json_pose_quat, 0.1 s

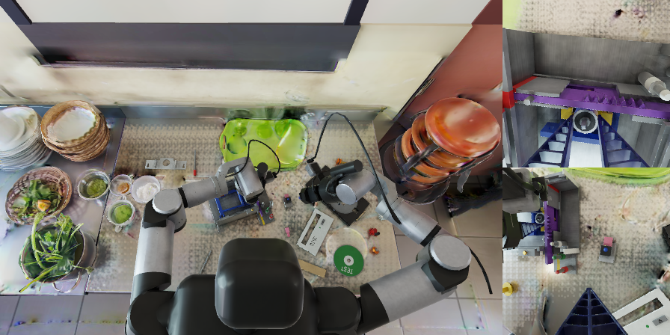R 381 -202 162, 22 44 -87, 35 -87 -35, 0. L 433 -7 44, 14 -5 -99, -89 -43 -10, 28. Camera 44 -2 1171, 41 -2 -91, 0 -100 2
{"right": {"position": [0.381, -0.202, 0.162], "rotation": [0.208, -0.955, -0.152, -0.149], "gripper": 0.000}, "left": {"position": [0.433, -0.007, 0.044], "rotation": [0.015, -0.843, 0.532, -0.075], "gripper": 0.028}}

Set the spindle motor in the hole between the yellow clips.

{"left": {"position": [0.432, -0.007, 0.044], "rotation": [0.004, -0.815, 0.575, -0.068], "gripper": 0.000}}
